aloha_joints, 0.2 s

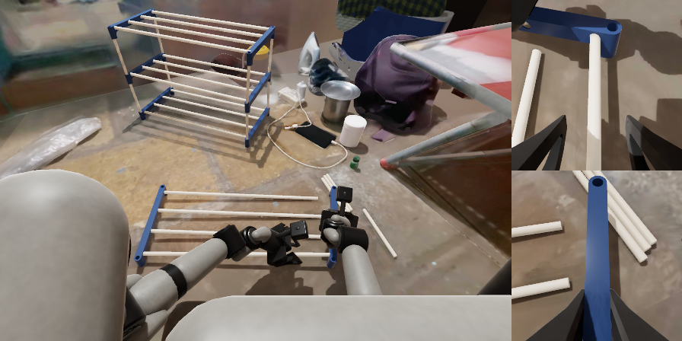R joints 22 -6 3 -98 -5 31 7, 526 -199 55, 72 -16 -67, -22 -98 -1, 19. L joints -4 23 -43 -83 -15 3 -47, 401 -65 55, -1 -75 -66, -100 1 0, 49. Torso joints 11. Base. Camera 65 60 747, 69 -1 -72, 0 -100 1
[-0.075, 0.401, -0.745, -1.451, -0.263, 0.060, -0.821, 0.55, 0.380, -0.101, 0.046, -1.718, -0.086, 0.534, 0.124, 0.22, 0.011, 0.000, 0.000, 0.000]

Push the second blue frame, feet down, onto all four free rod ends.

[-0.089, 0.503, -0.762, -1.625, -0.185, 0.154, -0.821, 0.56, 0.380, -0.101, 0.046, -1.718, -0.086, 0.533, 0.124, 0.00, 0.011, 0.000, 0.000, 0.000]
